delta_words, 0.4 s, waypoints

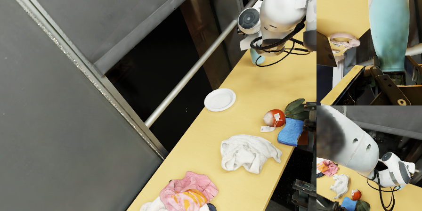R 292 507 981, 27 53 80, -95 -1 32, 44. Camera 743, -30 58 76, 89 46 0

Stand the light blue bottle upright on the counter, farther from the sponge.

R left 2 down 10 away 9 ccw 1 close 39
